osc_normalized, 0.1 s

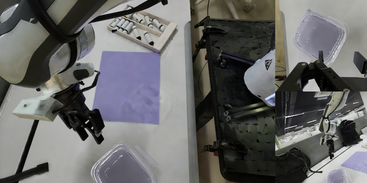R 562 249 157, -35 53 -77, 84 -18 -51, 59. Camera 422 350 668, 4 -44 -90, -100 -7 -1

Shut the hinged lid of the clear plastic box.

done
